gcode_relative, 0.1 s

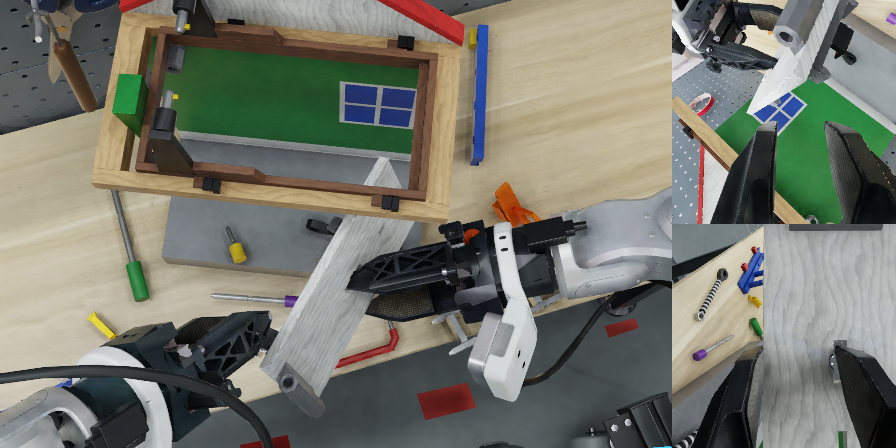R 230 5 144, 8 96 -27, 30 23 93, 40. L 218 95 220, 38 -68 -63, 19 73 -66, 26. Camera 116 59 791, 26 -6 -96, -24 -97 0

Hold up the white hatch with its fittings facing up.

T1 G91 G1 X0.0 Y0.0 Z0.0 A0.0 B0.1 C-0.1 S0.0
T2 G91 G1 X-0.8 Y-3.3 Z1.3 A2.1 B-1.9 C-2.6 S24.9
